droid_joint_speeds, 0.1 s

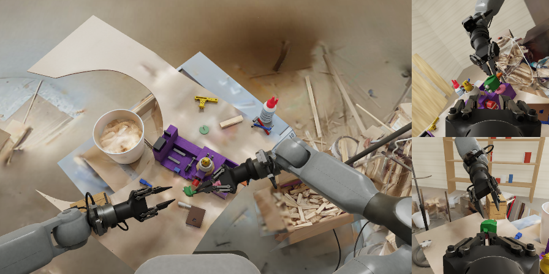R joints 30 29 -87 97 67 18 -61, 366 -34 135, -25 91 -34, 96 27 3, 8. L joints 141 10 -74 -129 -25 -15 -1, 357 48 141, 39 -88 -26, -81 -20 -55, 40. Camera 70 -43 1113, 44 -2 -90, -3 -100 1

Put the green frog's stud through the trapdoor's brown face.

[0.32, 0.12, 0.15, 0.25, -1.36, 0.53, 0.33, 1.00, -0.15, -0.20, -0.08, -0.19, -1.70, 0.78, 0.41, 0.55]
